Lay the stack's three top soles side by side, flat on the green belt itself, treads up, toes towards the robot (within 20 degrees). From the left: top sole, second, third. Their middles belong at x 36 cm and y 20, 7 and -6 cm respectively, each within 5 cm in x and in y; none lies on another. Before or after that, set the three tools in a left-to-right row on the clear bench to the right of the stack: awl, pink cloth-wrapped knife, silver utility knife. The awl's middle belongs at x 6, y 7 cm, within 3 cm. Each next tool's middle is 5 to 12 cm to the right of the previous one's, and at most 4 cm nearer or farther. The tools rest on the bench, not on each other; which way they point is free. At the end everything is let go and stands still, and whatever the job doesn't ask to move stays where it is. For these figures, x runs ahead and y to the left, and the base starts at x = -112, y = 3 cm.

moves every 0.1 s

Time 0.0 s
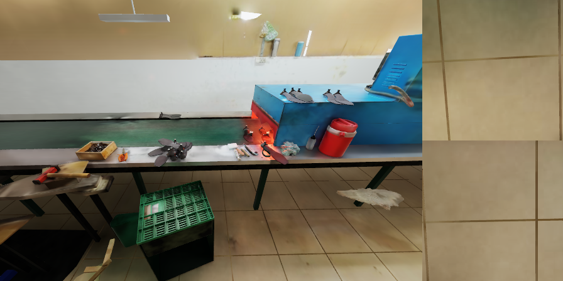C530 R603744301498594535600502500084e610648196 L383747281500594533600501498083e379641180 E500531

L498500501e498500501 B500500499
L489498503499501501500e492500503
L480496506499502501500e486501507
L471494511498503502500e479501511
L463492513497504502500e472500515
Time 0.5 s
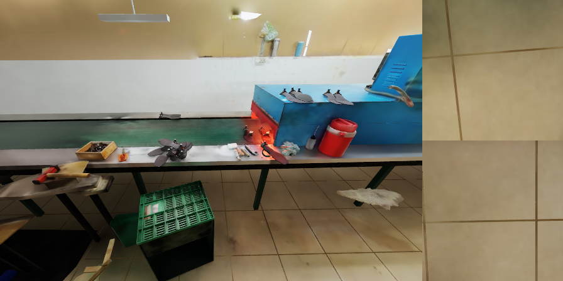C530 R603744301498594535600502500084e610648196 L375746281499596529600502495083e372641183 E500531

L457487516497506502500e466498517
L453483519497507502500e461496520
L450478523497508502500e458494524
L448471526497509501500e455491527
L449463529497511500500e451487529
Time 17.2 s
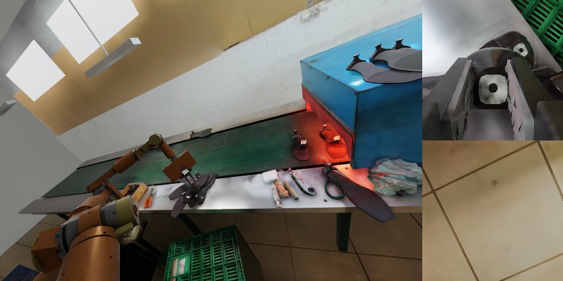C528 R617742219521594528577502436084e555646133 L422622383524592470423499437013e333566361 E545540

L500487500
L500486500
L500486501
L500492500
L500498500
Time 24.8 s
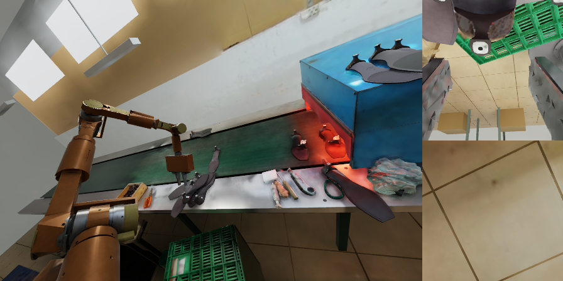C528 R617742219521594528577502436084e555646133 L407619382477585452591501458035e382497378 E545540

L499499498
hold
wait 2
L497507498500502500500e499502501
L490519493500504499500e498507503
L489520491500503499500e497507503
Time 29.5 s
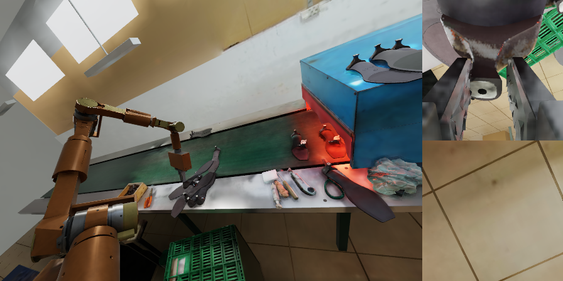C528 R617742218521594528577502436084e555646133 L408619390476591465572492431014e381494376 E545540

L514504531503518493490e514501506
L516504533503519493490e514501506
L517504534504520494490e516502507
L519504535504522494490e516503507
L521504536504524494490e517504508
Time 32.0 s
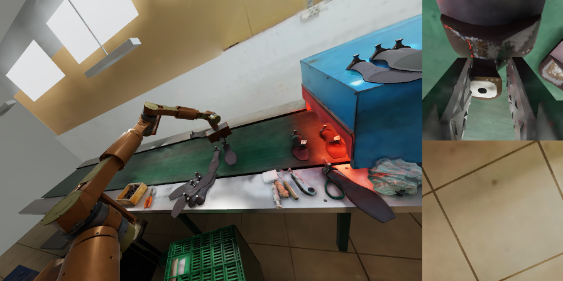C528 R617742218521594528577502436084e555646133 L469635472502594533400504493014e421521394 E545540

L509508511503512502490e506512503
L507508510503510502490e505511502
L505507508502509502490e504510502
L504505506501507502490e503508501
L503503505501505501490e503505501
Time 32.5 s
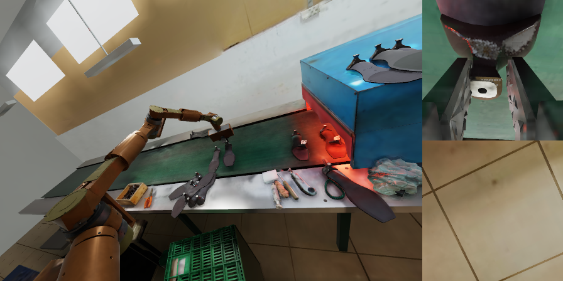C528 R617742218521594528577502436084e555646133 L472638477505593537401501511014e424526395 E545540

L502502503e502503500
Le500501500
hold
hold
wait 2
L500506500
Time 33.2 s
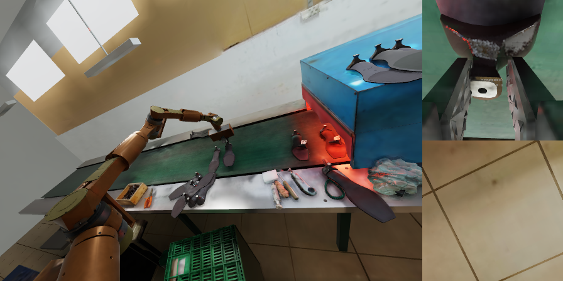C528 R617742218521594528577502436084e555646133 L472639478505593537401500512014e424527395 E545540

L501512500
L501514500500500501490
L501514500
L501510500
L500507500
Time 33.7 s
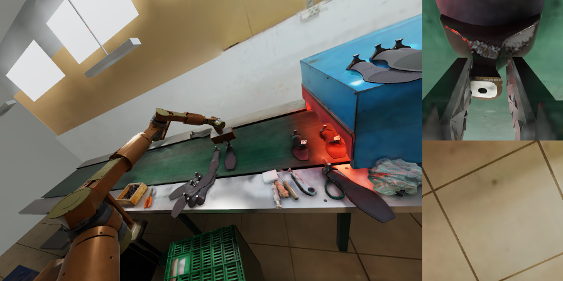C528 R617742218521594528577502436084e555646133 L472646478504593537401499512014e427531395 E545540

L499507500e508501498
L500504500500501500521e507499498
L501500500501501500521
L500499500501500500511
hold
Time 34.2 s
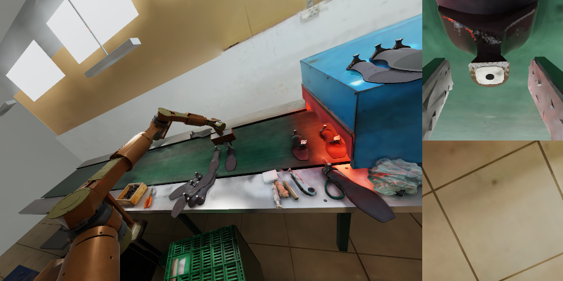C528 R617742218521594528577502436084e555646133 L472648478504593537401499513034e429531395 E545540

hold
hold
L500495498
L500489496
L500486495
L499486495
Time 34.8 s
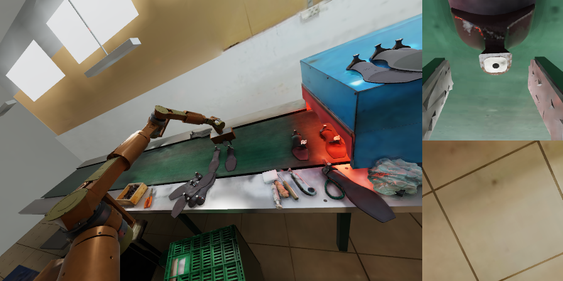C528 R617742218521594528577502436084e555646133 L473644476504593537401499513034e427527394 E545540

L499486496
L500486496
L500486495
L500489496
L500494499
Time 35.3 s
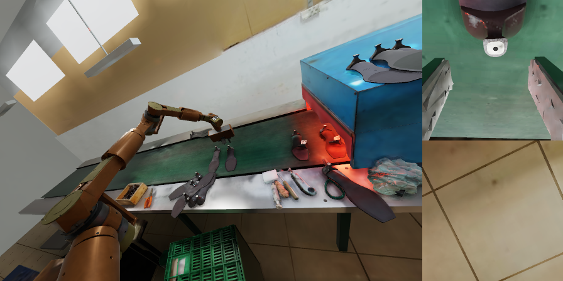C528 R617742218521594528577502436084e555646133 L473637474504593537401499513034e425522394 E545540

hold
hold
hold
L499500499499499500500e500500500
L498499497499497499500e499498500
L497499494499495499500e498495499
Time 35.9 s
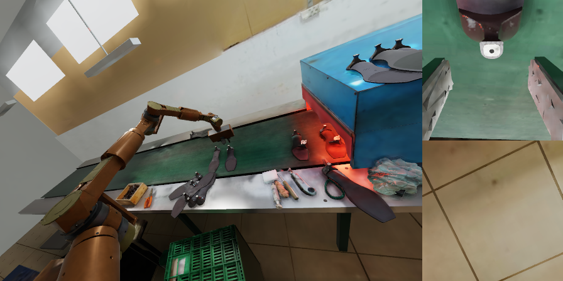C528 R617742218521594528577502436084e555646133 L472637473504593537400500510034e424521393 E545540

L495497493498493499500e498494498
L494496490498491498500e497491498
L493495488497488497500e495489497
L490495486497486497500e494488497
L488495484497485497500e494486496
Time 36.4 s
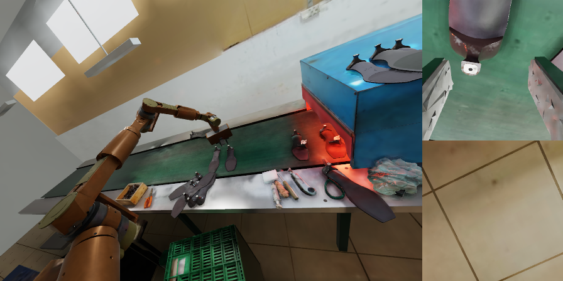C528 R617742218521594528577502436084e555646133 L467636466500595533401504488034e422516392 E545540

L485494482496483497500e493485495
L483494479496481497500e491484495
L481494478496479497500e490484494
L478494476496477497500e490484494
L476494475496476498500e489483493
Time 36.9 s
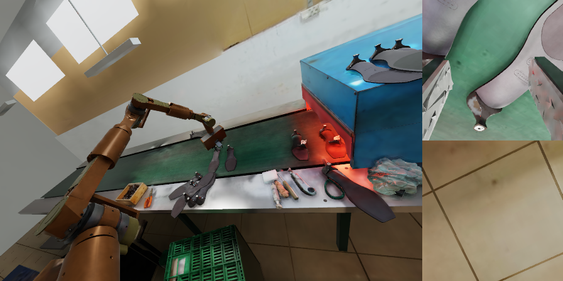C528 R617742218521594528577502436084e555646133 L456633454494597524414507450034e418508389 E545540

L474494473496475498500e488484493
L473494472497474498500e487484492
L471495471497474499500e487484492
L470495469496473500500e486485492
L469495468497472500500e485486492
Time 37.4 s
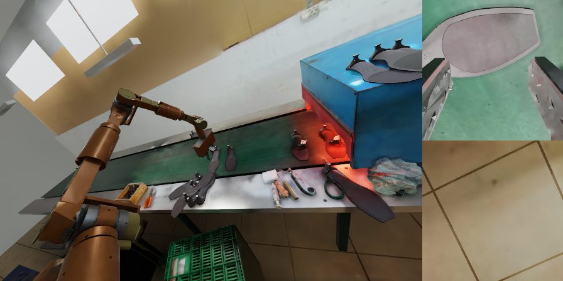C528 R617742218521594528577502436084e555646133 L440631437485598512451504413034e411500385 E545540

L469495467498471501500e484486491
L469496465497472502500e485488492
L469496466497473502500e484488491
L470496465498472502500e484489491
L471496465498473503500e484490491
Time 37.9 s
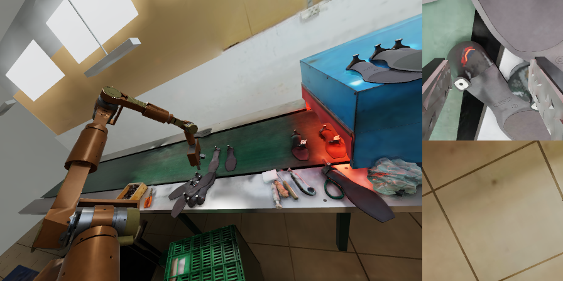C528 R617742218521594528577502436084e555646133 L422629418478598498503499400034e402494381 E545540

L473497466498475503500e485492492
L475497467498475504500e485493492
L477496467498476504500e486494493
L479497469498479504500e487494493
L482497472499481504500e488495494
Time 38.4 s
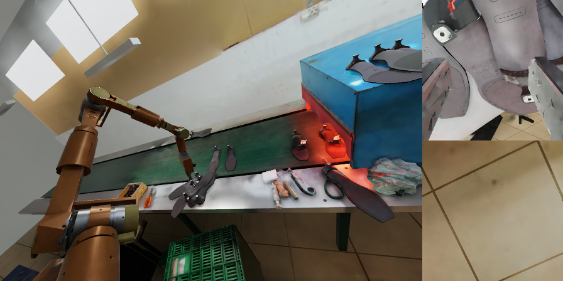C528 R617742218521594528577502436084e555646133 L409628400474595484547498412034e395490377 E545540

L485498474499482504500e489496494
L487498477499485503500e490497495
L489498481499488503500e492497496
L492498485499490502500e494498497
L494499489499493501500e495499498
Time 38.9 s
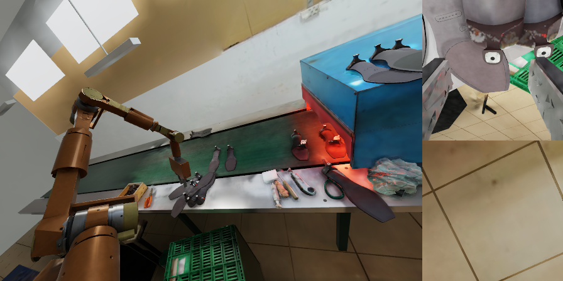C528 R617742218521594528577502436084e555646133 L403627390474594477566500425034e391488375 E545540

L497499494499496501500e497500499
Le500500500
hold
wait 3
L497507499500501500500e502503503
L491520495500504500500e505508507
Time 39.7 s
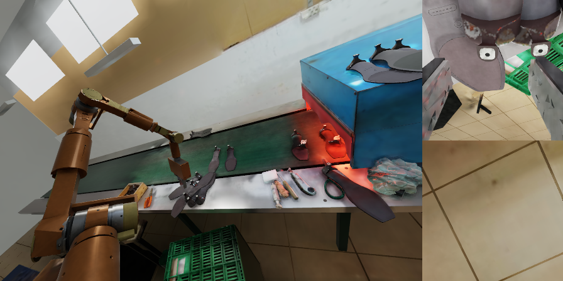C528 R617742218521594528577502436084e555646133 L402629388474594476568500427034e390489375 E545540

L490522493500504500500e505510508
L494510496e502505504
L498502499
hold
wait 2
L499506499
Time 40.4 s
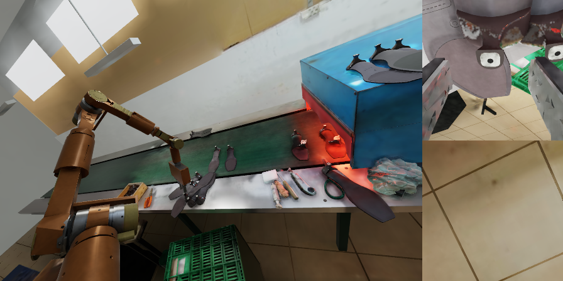C528 R617742218521594528577502436084e555646133 L400633387473593476566500425034e391491377 E545540

L498512498
L497509497
L497509497
L496512497
L496509497
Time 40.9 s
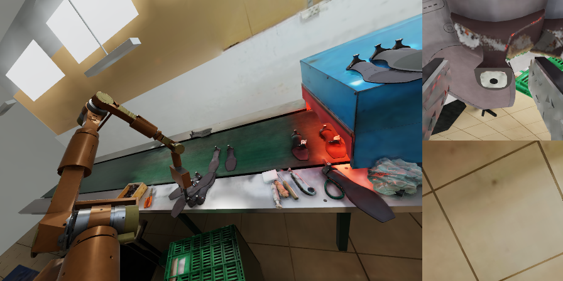C528 R617742218521594528577502436084e555646133 L398639386473593476566500425034e393494379 E545540

L498506498
L500503499500500500465
L500501499500500500465
L500500500500500500485
L500500500500500500487
L500500500500500500487
L500500500500500500487
L500494500
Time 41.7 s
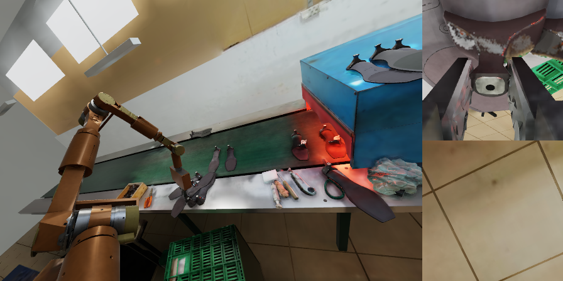C528 R617742218521594528577502436084e555646133 L397640385473593476566500425014e393495379 E545540

L500488500
L500486500
L501486501
L500486500
L500486500
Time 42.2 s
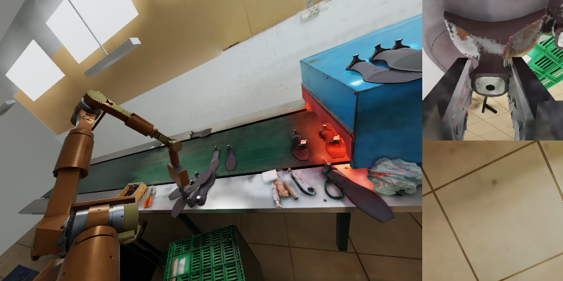C528 R617742218521594528577502436084e555646133 L397633385473593476566500425014e390491376 E545540

L501486500
L501492500
L500492501
L500488500
L501486500
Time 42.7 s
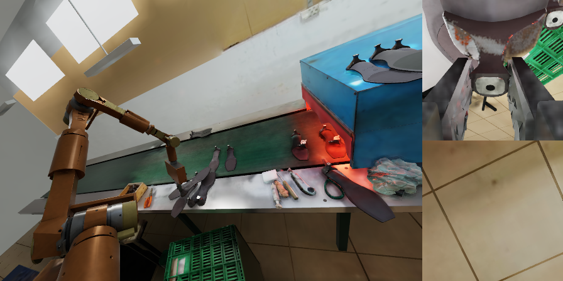C528 R617742218521594528577502436084e555646133 L397627385473593476566500425014e388487372 E545540

L500486500
L500486501
L501486501
L501486500
L500491500
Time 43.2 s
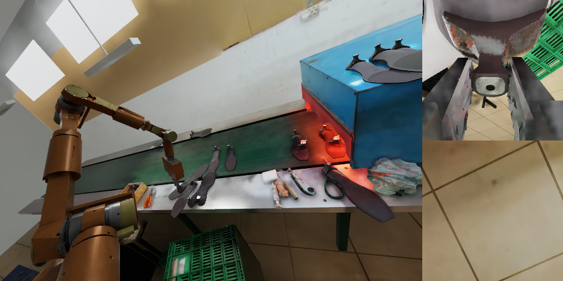C528 R617742218521594528577502436084e555646133 L397620385473593476566500425014e386483368 E545540

L500497500
hold
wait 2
L501500502e502500500
L503499507501503500490e504499501
L506499513501506499490e507499502
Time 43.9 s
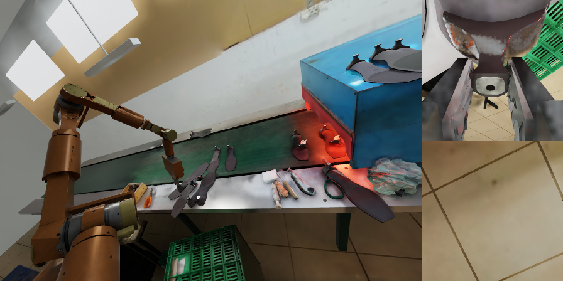C528 R617742218521594528577502436084e555646133 L398619387473594477563500423014e387482368 E545540

L510498520502509498490e510500503
L513497526503512499490e513500504
L517496530502516498490e516501505
L521496535502518498490e519501506
L526496539503520498490e521502507
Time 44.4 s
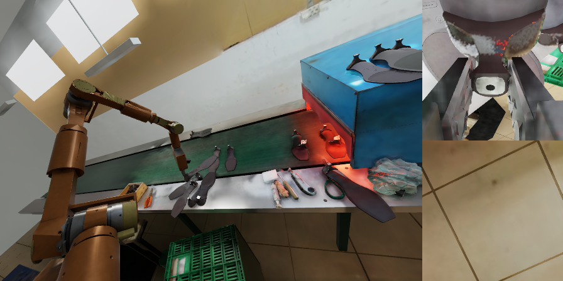C528 R617742218521594528577502436084e555646133 L408617403472595490539501408013e395482371 E545540

L530496541503522498490e523503508
L535496542503524499490e525505508
L539496543503526499490e527507509
L543497543503527499490e529508510
L547498542502527499490e530511510
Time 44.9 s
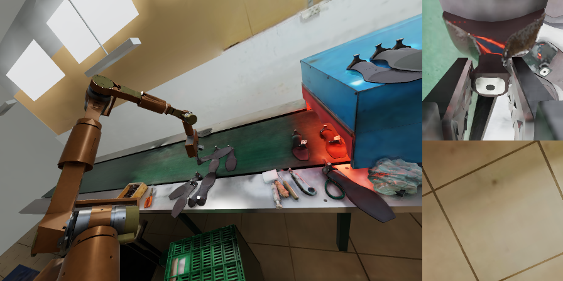C528 R617742218521594527577502436084e555646133 L429615427475596508491506401013e409486375 E545540

L550500540502528500490e531514511
L553501538502529501490e530516511
L554503535502529501490e530518511
L555505534502529501490e530520510
L555507529502528501490e529522510
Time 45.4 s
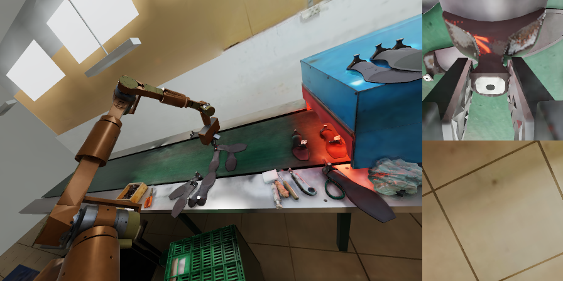C528 R617742218521594527577502436084e555646133 L459615447484596524439510421013e425495381 E545540

L554510526502527502490e528524510
L552512524501527502490e527526510
L549514521501526502490e526528509
L544516519502524503490e524528508
L540518517501522503490e522530508
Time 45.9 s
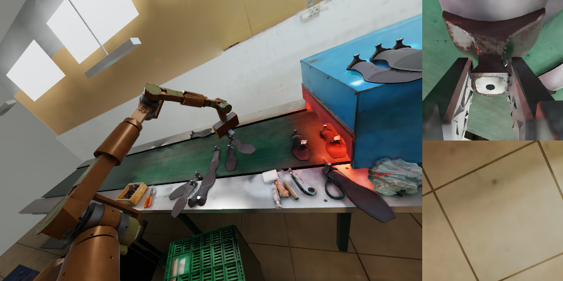C528 R617742218521594527577502436084e555646133 L483620458494594533410509457013e437507385 E545540

L535520515501521503490e519530507
L531520513501519503490e517529506
L526520511501517503490e515528505
L522520510501516502490e513526504
L516521509501514503490e511525503
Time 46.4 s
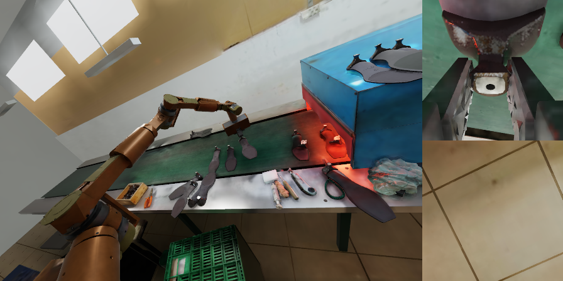C528 R617742218521594527577502436084e555646133 L500631467502593536400504495013e446523388 E545540

L513519508501511503490e510523502
L510517506501510502490e508520502
L507515506501508502490e505517501
L504512504500506502490e504514501
L503509502500505501490e503509500
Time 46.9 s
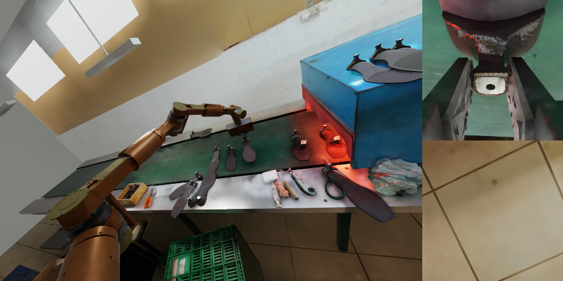C528 R617742218521594527577502436084e555646133 L505638470504593537401500511013e450532389 E545540

L502505502e502505500
Le501502500
hold
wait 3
L501506499
L501512500
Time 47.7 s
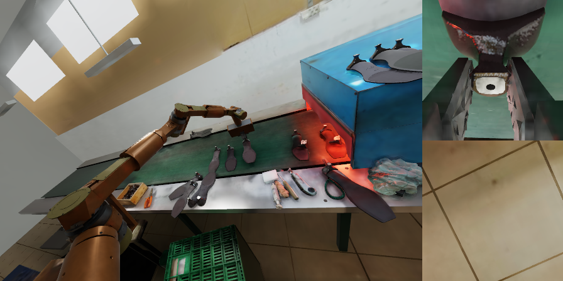C528 R617742218521594527577502436084e555646133 L505640471505593537401500513013e451534389 E545540

L501514500
L500515499
L501510499
L501507500
L500507500
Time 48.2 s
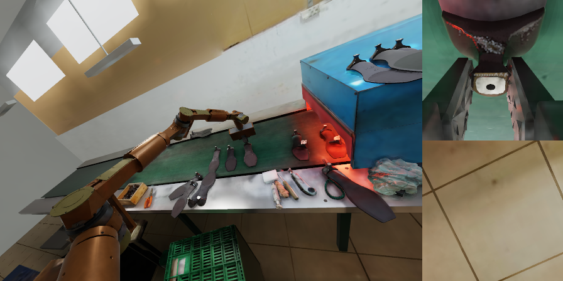C528 R617742218521594527577502436084e555646133 L505647470504593537401499513013e453539389 E545540

L500504500500500500531
L500500500500500500531e505499498
L500500500500500500517e504498498
hold
hold
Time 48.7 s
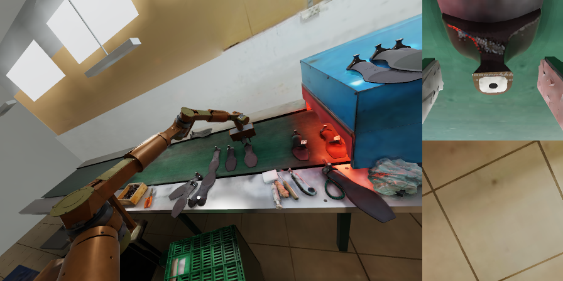C528 R617742218521594527577502436084e555646133 L505648470504593537401499513043e454539388 E545540

hold
L500494498
L499488496
L500486495
L499486496
L500486495
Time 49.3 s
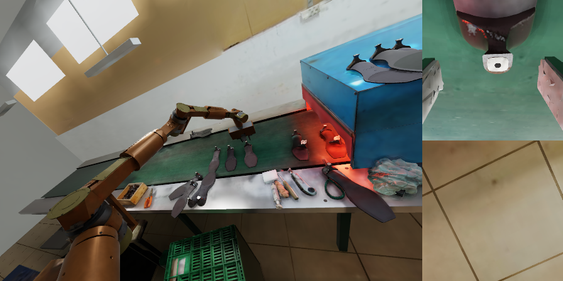C528 R617742218521594527577502436084e555646133 L506642468505593537401500513043e452533388 E545540

L499486496
L499487496
L499489497
L500495498e503493497
Le504497497
